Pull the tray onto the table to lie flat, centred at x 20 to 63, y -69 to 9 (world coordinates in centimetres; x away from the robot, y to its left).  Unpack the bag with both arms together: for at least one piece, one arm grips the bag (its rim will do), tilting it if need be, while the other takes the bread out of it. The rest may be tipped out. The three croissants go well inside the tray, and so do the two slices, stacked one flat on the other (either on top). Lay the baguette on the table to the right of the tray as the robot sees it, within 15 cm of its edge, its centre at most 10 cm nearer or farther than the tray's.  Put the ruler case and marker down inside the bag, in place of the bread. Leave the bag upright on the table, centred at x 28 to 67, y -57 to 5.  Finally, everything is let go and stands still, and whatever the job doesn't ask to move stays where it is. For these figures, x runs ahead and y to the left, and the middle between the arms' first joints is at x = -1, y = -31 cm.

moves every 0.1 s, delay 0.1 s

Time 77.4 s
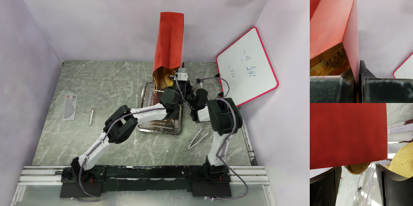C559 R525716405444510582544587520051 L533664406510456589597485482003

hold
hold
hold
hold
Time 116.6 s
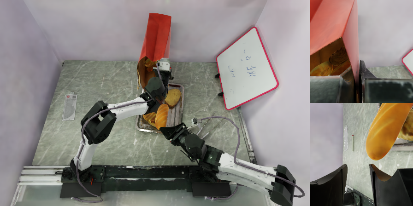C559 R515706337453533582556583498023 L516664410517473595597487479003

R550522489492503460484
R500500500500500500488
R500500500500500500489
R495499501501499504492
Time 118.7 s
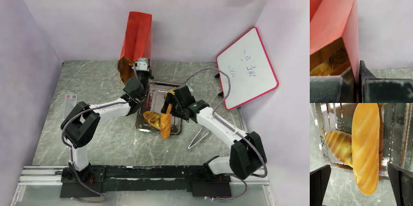C559 R522714366477583552594533488086 L493664411516470594597487480003

R504505506493495494500 L498496494
R505505504494496495500 L498493496
R505504504494496495500 L498492497
R504503504494497495500 L499495498
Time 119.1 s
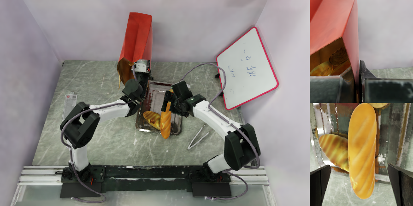C559 R522716369480585548595529490086 L492663409516468593597486479003

R504502505494497496500
R504502503495497496500 L501504501
R505502500495498497500 L501506501
R504501498496498498500 L501506501
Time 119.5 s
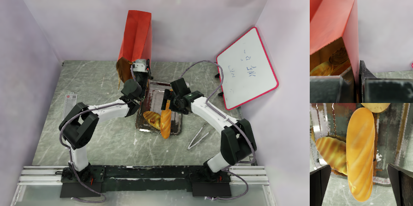C559 R522717371481587546596525491086 L492661409516467593597485478003

R503499497497499499500 L501505501
R503499497497499499500 L501505501
R503499498497499499500 L501504501
R503499498497499499500 L501504501
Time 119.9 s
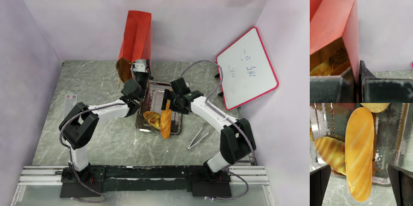C559 R523717371482587545596525491086 L492662409516467593597485478003

R502499498 L501504501
R502500498 L501504501
R501501497 L501504501
L501504501
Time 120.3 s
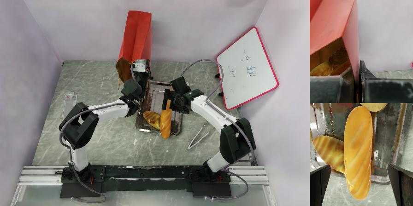C559 R523717370482588543597524491086 L492662409516467593597486478003

L501503501
L501502501
L501502501
hold
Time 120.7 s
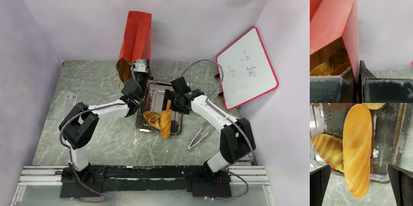C559 R523717370482589543597524491086 L492662409516468593597486479003

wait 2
R499506500497500507500
R498512498493499514500
R498519496490498519494
R496525492488497522494
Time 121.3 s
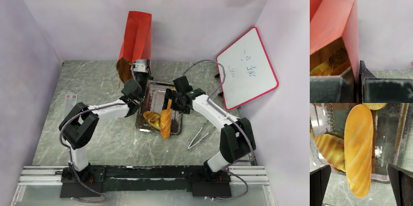C559 R524717371475588541594532489085 L492662409516468593597486479003

R490530489489495519492
R485529489491495517500
R480527492496495512500
R480526495498496508500 L500498500
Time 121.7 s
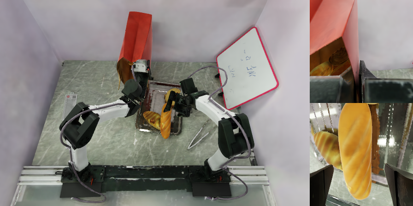C559 R523725369461587531589544486077 L492663409516468593597486479003

R481526497500498505500 L500498500
R481526497500499504500 L499498500
R484520495 L500498500
R489513494 L500498500
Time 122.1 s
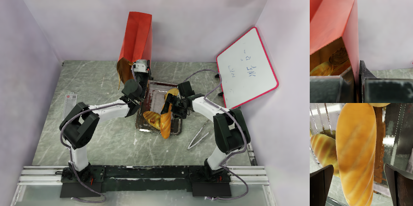C559 R519732370459586530588546488077 L492663409516468593597486479003

R494506495 L499498500
R496505494 L500498500
R497506492499501501494 L500498500
R497506492498501501494 L500498500
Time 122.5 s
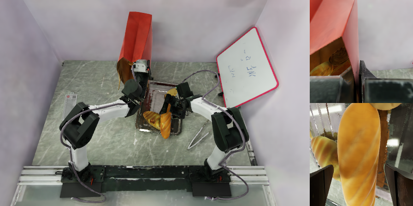C559 R518733370458585531587547488073 L492663409516468593597486479003

R497505492498500501489 L500498500
R497501496499500501489 L500498500
R498499499500500501489 L500498500
R500499499500500500489 L500498500
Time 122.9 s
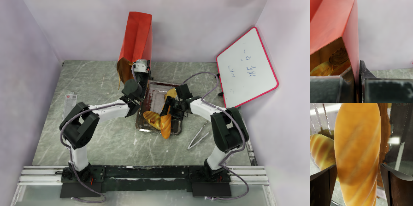C559 R518734369457585530587548487060 L492663409516468593597486479003

R500500499500500500489
R500499499500500500489 L500498500
R500499499500500500489 L500498500
R500499499500500500489 L500498500
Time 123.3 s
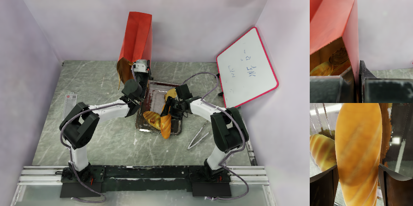C559 R518734369457585530587548487054 L492663409516468593597486479003

R500499499500500500489 L500498500
R500499499500500500494
R500499499500500500494 L500498500
R501499499500500500494
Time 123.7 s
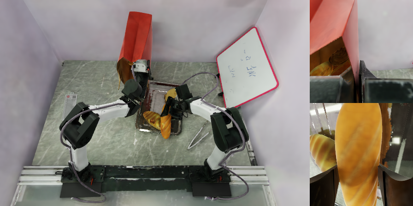C559 R518734369457585530587548487053 L492663409516468593597486479003

R501499499500500500504
R503491499
R505483498
R508475498
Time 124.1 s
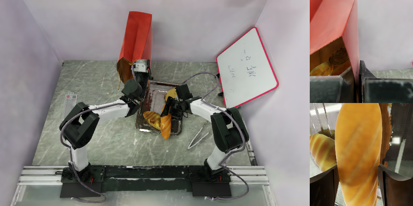C559 R518733368458586530587548486053 L492663409516468593597486479003

R509469499
R508465501
R509462505
R507470507
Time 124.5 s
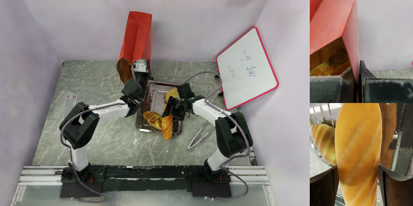C559 R520727366458586528587547486053 L492663409516468593597486479003

R505479507
R503487506
R502490506
R501489509503499500500
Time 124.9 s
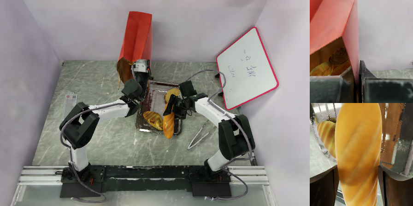C559 R521724365458586528587547485053 L492663409516468593597486479003

R501489510503499501500
R501490510503499501500
R501494507
R500498502
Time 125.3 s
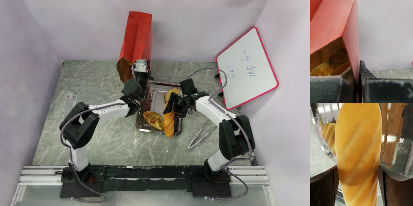C559 R521721368457585530587548487053 L492663409516468593597486479003

hold
R499502499
hold
hold
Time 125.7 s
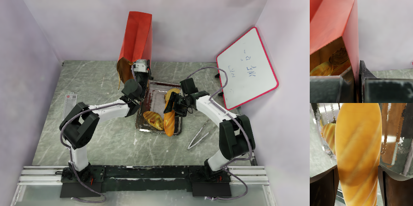C559 R521721368457585530587548487053 L492663409516468593597486479003

hold
R510503511500500495500
R521504521500501490500
R525505525500502488500
R534509528500503484500
R538512526498503481500
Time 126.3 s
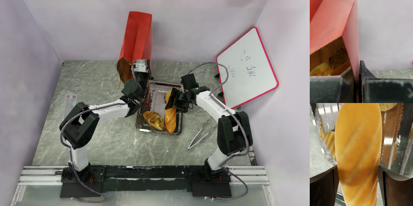C559 R526720376463588531590542488053 L492663409516468593597486479003

R535512522498502482500
R538512524498502481500
R541512523498503480500
R538511521498503481500
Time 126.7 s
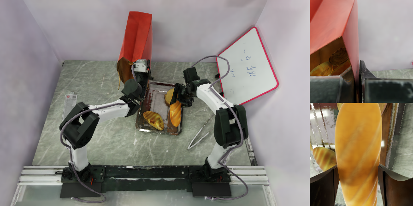C559 R533721383474591531594531487053 L492663409516468593597486479003

R540511524498503480500
R542511524498503479500
R539510521498503481500
R542510523498503480500
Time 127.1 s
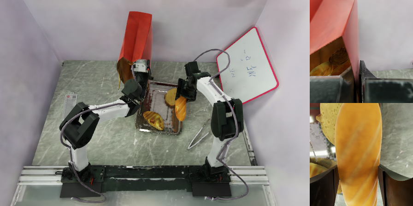C559 R541722393487594532597518486053 L492663409516468593597486479003

R544510523497503479500
R540509521497503480500
R542513522497504480500
R542515518497504480500
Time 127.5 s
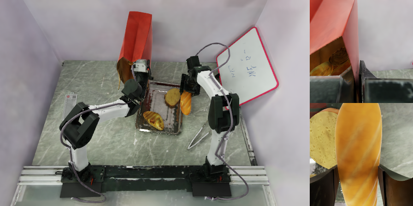C559 R549723401500595532599505484053 L492663409516468593597486479003

R538514516497503482500
R533518512497503486500
R527520507497502489500
R522521504498502491500
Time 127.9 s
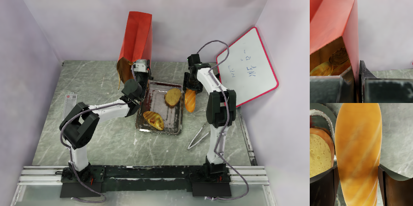C559 R557728406510595530599495484053 L492663409516468593597486479003

R519520505499502492500
R516516505500502493500
R515516504500502494500
R514516502500503494500
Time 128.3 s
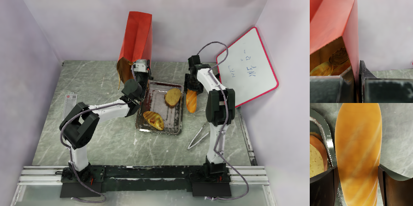C559 R558731407511595530599493484053 L492663409516468593597486479003

R514518501500503494500
R514520500499503494500
R514523498498503494500
R514523496497503494500
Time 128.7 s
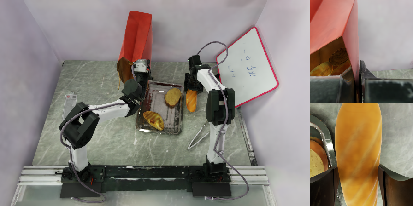C559 R558731409511594532598494484053 L492663409516468593597486479003

R514520494497503494500
R513517494498502494500
R513515494498502494525
R513514494498503494525
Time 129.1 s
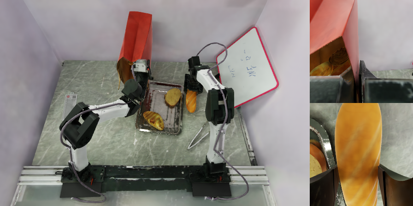C559 R558734409511594532599493484057 L492663409516468593597486479003

R513512494498503495520
R512511495498503495500
R509508496498502497500
R505504498
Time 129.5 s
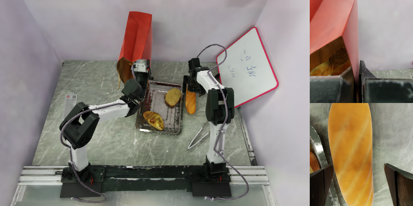C559 R561736408516594531598489482077 L492663409516468593597486479003

R502503499
R500503498
R500503498
R499502498
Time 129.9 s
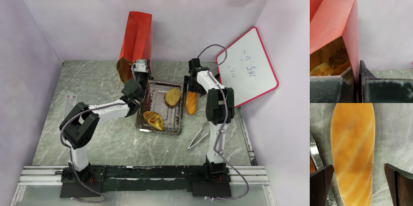C559 R562736408517594530598488482077 L492663409516468593597486479003

hold
hold
hold
hold
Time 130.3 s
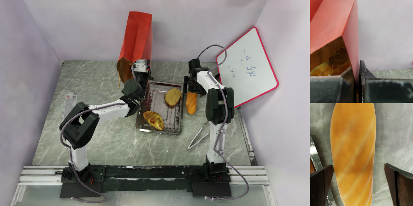C559 R562737408517594530598488482077 L492663409516468593597486479003

hold
R498485497
R498470494
R498470495
R498456494503499501500 L512503499502498504498
R498443495507498501500 L524506499504497508498
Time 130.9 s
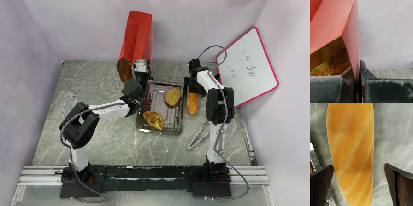C559 R562736405517595525598487483077 L492663409516468593597486479003

R498442496508498502500 L526507499504496509498
R503438490513494503500 L531513499505496512498
R508442483517490504500 L528514500505494514498
R509454481515490504500 L521509502506493512498
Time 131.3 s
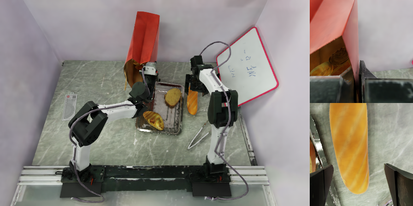C559 R563725401516594531598488484077 L503665409517465592598494480003

R511455482519487506500 L525509501506493513498
R509455489522485507500 L528510500507493514498
R505465491519486506500 L523507500506494513498
R506460490521485507500 L527511499506494514498
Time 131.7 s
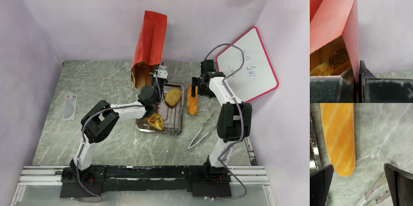C559 R570715390509590544599494492077 L513667408517459590599506484003

R505456492524483507500 L529513499505493516498
R503465491520484506500 L524510501505493513498
R505459489522484506505 L527514500505494515498
R504456490524482506505 L528517499505494517498
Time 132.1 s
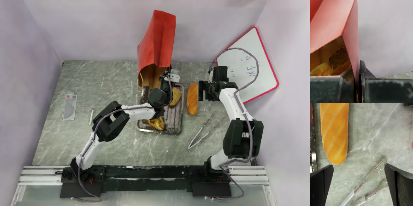C559 R574709385502583555600498499079 L521668408516456588598514489003

R501465491520484505500 L523513501504494515498
R503461487521483505500 L523515500505494515498
R502458487523480505500 L522516499505494516498
R500466488520482505500 L517514500504495514498
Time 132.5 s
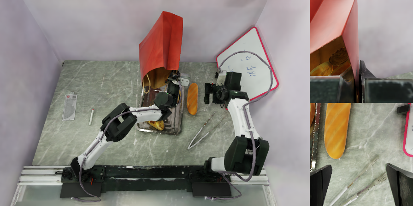C559 R578702378493575566600502509082 L528670407516452586597522495003

R502462484521481505500 L516516500504496514498
R499459483523479505500 L515517499505496515498
R496465486520480504500 L513513500505497512498
R498463481521480504500 L514514499505497513498
